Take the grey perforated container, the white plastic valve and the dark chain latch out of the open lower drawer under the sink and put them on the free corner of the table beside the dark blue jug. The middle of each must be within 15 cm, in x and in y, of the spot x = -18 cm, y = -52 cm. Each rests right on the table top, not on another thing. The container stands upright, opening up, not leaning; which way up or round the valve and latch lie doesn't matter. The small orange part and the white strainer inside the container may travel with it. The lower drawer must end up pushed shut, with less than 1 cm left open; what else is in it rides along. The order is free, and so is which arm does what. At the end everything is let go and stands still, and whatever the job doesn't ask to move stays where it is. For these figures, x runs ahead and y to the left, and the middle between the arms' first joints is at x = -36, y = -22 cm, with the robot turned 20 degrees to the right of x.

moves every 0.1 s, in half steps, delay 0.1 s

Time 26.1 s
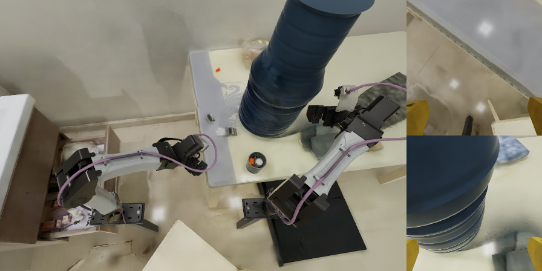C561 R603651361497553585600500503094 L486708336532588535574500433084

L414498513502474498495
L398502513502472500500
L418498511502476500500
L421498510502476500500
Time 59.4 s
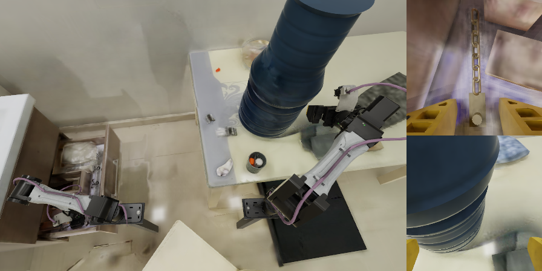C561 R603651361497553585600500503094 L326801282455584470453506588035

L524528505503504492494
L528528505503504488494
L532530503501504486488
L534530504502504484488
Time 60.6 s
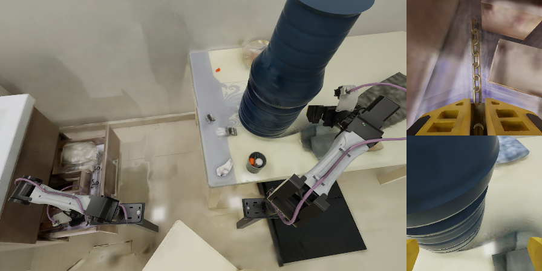C561 R603651361497553585600500503094 L326801282453583470452505588011

L522414522503504492500
L497406528
L489436525506502505500
L492466515
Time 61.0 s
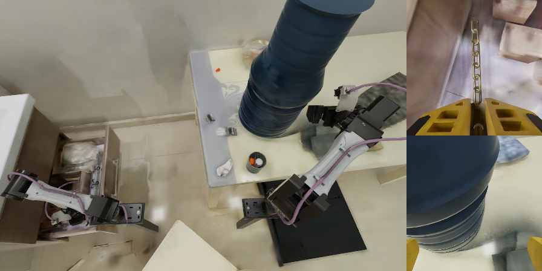C561 R603651361497553585600500503094 L332789283458586470454509589011

L497488508
L501494506
L497492508
L495492510
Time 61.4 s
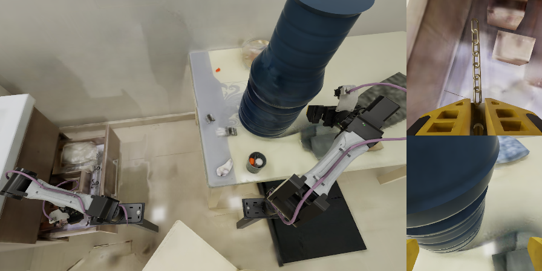C561 R603651361497553585600500503094 L331787284458586470454508589011

L495492510
L495490510
L495490508
L493490507
L493490507
L493490509
L493490509
L496480522
L501470532
L510444555504502500500
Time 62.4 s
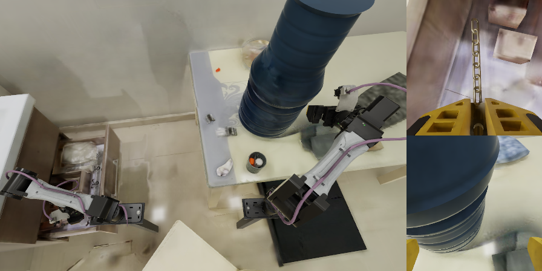C561 R603651361497553585600500503094 L332787284459586470454509589011

L516422572504504502500
L533402582502510502500
L552396580502516502500
L575398568498524500500
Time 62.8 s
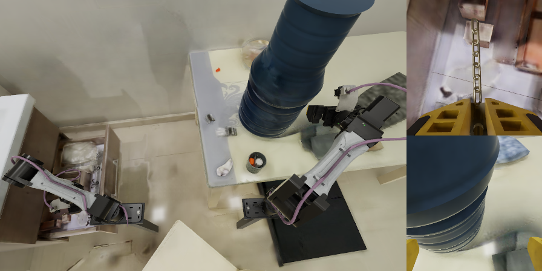C561 R603651361497553585600500503094 L336776297456586476461506592011

L586400558498532498500
L593404552496538498500
L591402554498542500500
L591404556498544502500
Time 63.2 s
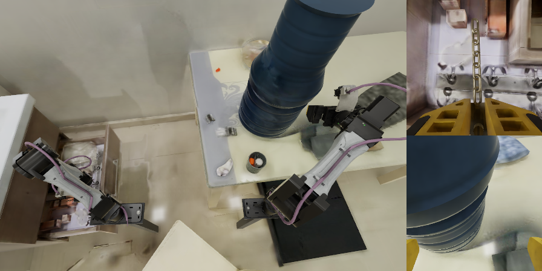C561 R603651361497553585600500503094 L350759308452587486481506598011

L595406552496544500500
L598410545492544499500
L603414535488542497500
L606418525486542497500
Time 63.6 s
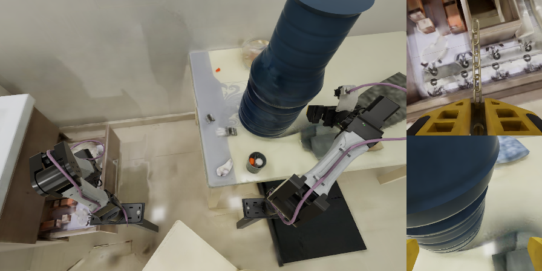C561 R603651361497553585600500503094 L363742322447585505511501599011

L605418519482540496500
L598412525484540498500
L593408530486540500500
L589406530488540503500
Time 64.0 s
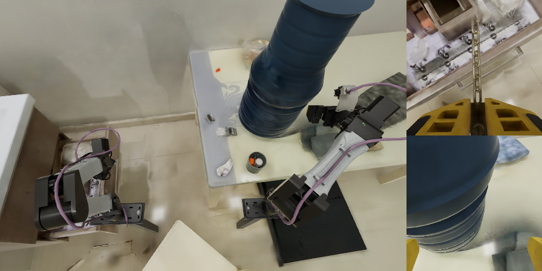C561 R603651361497553585600500503094 L380728331451585518538502592011

L588406527488540503500
L585408529489540505500
L583408533491542505500
L581414531493544505500
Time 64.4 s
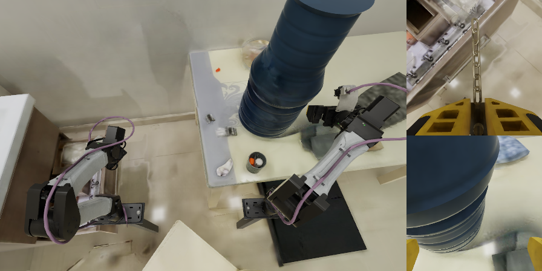C561 R603651361497553585600500503094 L396714340458586529561504579011

L579422531495544506500
L576438526493544505500
L572446524493544505500
L554460518495536506500
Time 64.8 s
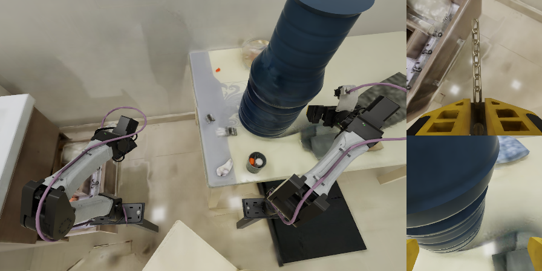C561 R603651361497553585600500503094 L410703347465586538578505563011

L560462519498538504500
L568464521498542502500
L558468518498536500500
L566468521500538498500
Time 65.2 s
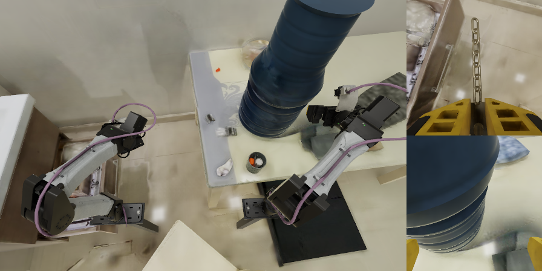C561 R603651361497553585600500503094 L419698350470585543588508546011

L574470520500544498500
L563474517500536498500
L571476518500540498500
L576476522502542496500
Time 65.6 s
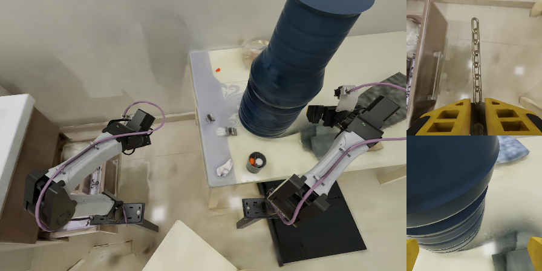C561 R603651361497553585600500503094 L428695353478586546595509530011

L590478524502550496500
L600478525505556494500
L600480523505556492500
L600482523505556492500
